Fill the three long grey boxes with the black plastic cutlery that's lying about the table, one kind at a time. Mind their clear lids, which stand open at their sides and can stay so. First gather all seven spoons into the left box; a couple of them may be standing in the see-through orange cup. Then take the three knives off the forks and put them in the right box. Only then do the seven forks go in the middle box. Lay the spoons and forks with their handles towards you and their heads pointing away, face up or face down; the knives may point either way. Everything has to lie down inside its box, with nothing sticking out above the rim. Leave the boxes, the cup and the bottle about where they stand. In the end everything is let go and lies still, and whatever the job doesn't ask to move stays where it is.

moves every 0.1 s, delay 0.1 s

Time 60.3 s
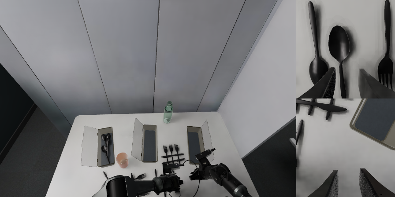C547 R577714316493595530594496534026 L531733303498598518599500513026

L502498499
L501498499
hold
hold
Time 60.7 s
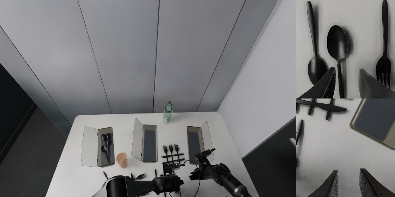C547 R577714316493595530594496534026 L532733303499598518599499513026

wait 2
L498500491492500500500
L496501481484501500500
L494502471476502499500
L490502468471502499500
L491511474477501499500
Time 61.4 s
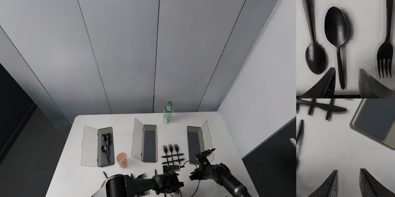C547 R577714316493595530594496534026 L532733297501600502599499512026

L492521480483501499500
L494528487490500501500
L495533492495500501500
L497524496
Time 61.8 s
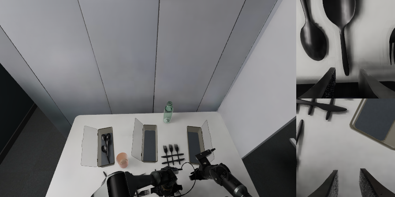C547 R577714316493595530594496534026 L531738291502599485599500511026

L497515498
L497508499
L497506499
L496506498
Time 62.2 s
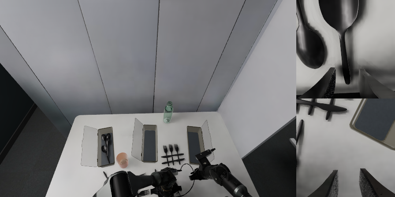C547 R577714316493595530594496534026 L531741291503599485599499511026

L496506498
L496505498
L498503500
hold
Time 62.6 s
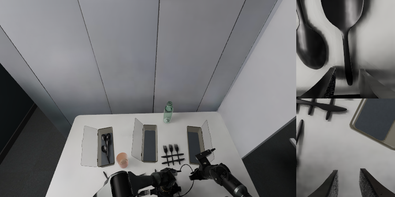C547 R577714316493595530594496534026 L530742290502599484599500511026

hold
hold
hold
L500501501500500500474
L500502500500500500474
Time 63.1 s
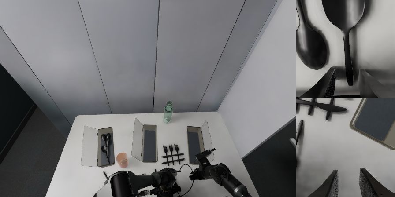C547 R577714316493595530594496534026 L530742290502599483599500511020

L499502500500500500487
L499502500500500501494
L498499504500500501494
L498496509500500501494
L498486511
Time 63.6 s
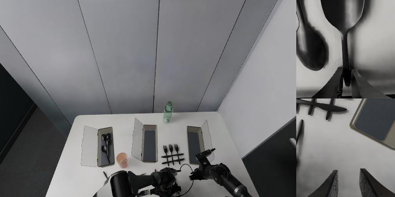C547 R577714316493595530594496534026 L530742291503599483599499512007

L499476511
L498467507
L499460506
L500470504
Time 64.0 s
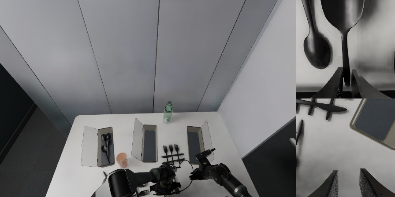C547 R577714316493595530594496534026 L530737294502598482599500513007

L500481502
L499490501
L499493501
L500493501
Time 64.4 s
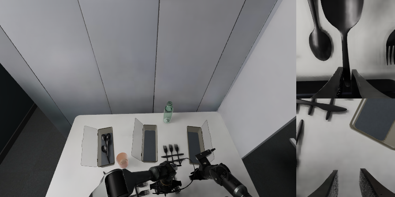C547 R577714316493595530594496534026 L530733295502598482599500512007

L500493501
L500493501
L501495500
L501498500
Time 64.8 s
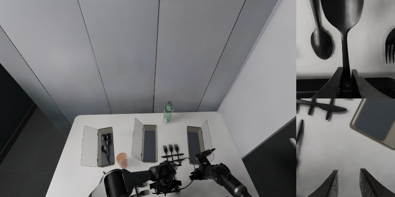C547 R577714316493595530594496534026 L529731295502599483599500512007

hold
hold
hold
L492494504
L484488510501499501494
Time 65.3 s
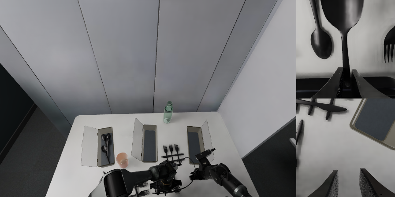C547 R577714316493595530594496534026 L530731295502599483599500512007

L468475522503498500494
L456466531504497501494
L446459537507497500494
L441456540509496499494
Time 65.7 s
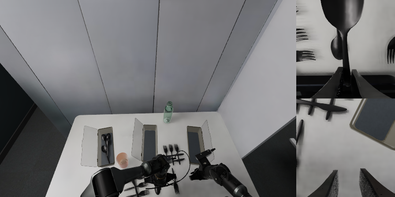C547 R577714316493595530594496534026 L521721302504599487599498515007

L437457540511496499494
L435459540512495500494
L430467539512495502494
L427475538511494504494
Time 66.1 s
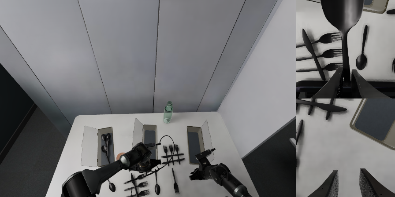C547 R577714316493595530594496534026 L501706315507600501597494522007

L424490536507494507494
L424502535503494509494
L424518533497495511494
L424529531492496512494
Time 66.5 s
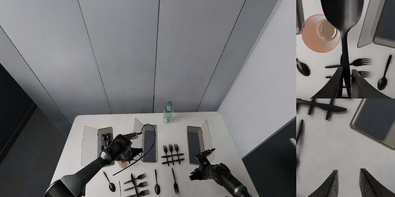C547 R577714316493595530594496534026 L476701328500600509595498530007

L426541527487498512494
L428550524483500511494
L433556518481501508494
L437559516482502505494
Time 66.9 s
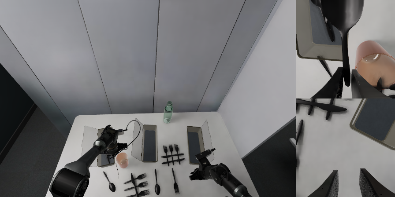C547 R577714316493595530594496534026 L452713336487599494593514534007

L453557513486502502494
L466554513491502500494
L482544511496502499494
L491535510
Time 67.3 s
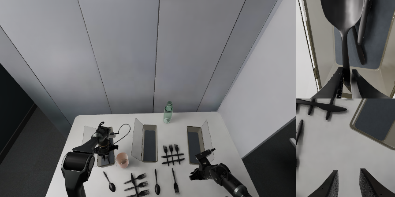C547 R577714316493595530594496534026 L436730339485596478593522530007

L497521507
L499512505
L499506503500501500516
L499505503500501500516
